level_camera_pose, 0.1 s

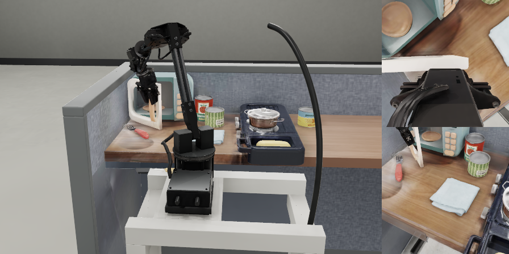R -129 371 1334, 21 95 21, 72 -1 -70, 19. Camera 473, 0 33 94, 100 1 0
R468593583521595521572499430019

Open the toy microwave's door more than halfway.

R463593580524595518562499421013
